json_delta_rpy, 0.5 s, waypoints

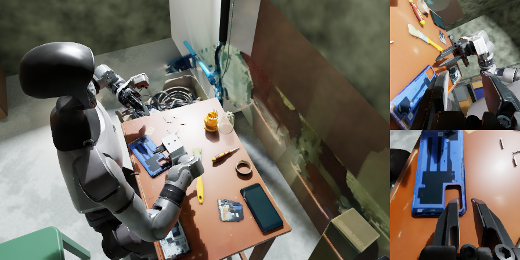R 193 21 41, -19 69 -70, 97 26 0, 14. L 161 170 126, 40 -92 -7, -36 -22 91, 36. Camera 71 -520 913, 22 57 -79, 93 -36 0

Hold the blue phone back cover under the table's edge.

{"right": {"position": {"x": -3.4, "y": 18.4, "z": -32.4}, "rotation": {"roll": -1.2, "pitch": 0.5, "yaw": 0.5}, "grip": 0.15}, "left": {"position": {"x": 0.0, "y": -0.1, "z": 0.0}, "grip": 0.43}}
